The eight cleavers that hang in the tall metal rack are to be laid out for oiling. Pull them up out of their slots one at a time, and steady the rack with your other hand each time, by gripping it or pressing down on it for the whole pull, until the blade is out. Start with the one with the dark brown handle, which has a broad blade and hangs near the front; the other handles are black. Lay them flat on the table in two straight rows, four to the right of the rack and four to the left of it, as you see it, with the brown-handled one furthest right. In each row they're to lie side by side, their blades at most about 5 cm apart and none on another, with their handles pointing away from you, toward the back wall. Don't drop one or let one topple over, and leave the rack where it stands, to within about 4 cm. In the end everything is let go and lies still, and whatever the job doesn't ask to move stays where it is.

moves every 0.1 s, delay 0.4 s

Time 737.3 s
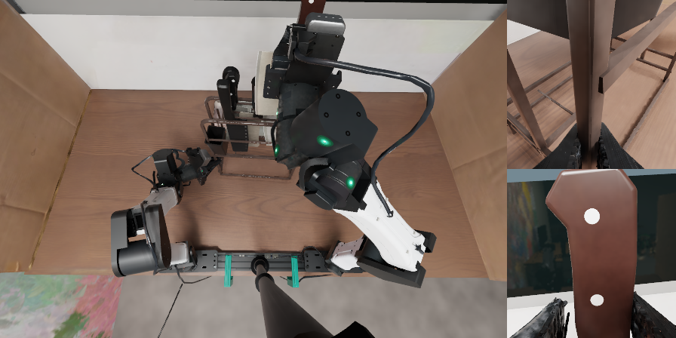C568 R515561333508481598600504493036 L474692331584526547549498413011

R515500498498500500490 L501504499
R530500496497500500490 L501504499
R544495492497500503490 L501503499
R559486486499501507490 L501503499
R565486485499503507490 L501504499
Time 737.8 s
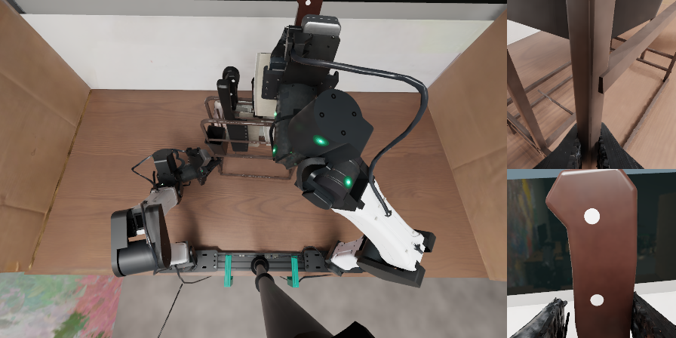C568 R514563333507482598600502493036 L474692331584526547549498413011

R560483486500502509490 L501504499
R558482485501501509490 L501504499
R558480483502500510490 L501504499
R557480482502500509490 L501504499
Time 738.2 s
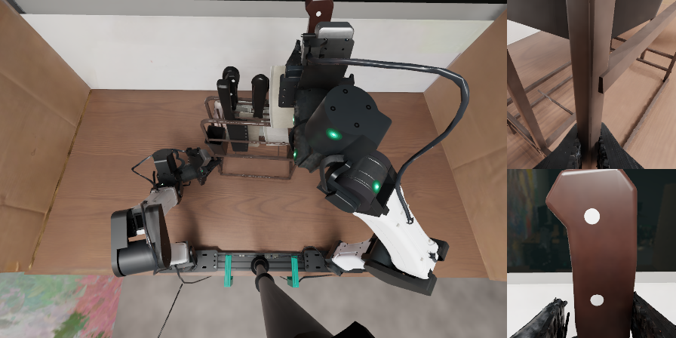C568 R522567333504490599600495495036 L474692331584526547549498413011

R556483481501500509490 L501503499
R553486482501500509490 L501503499
R549490483501499508490 L501503499
R543496486500498507490 L501503499
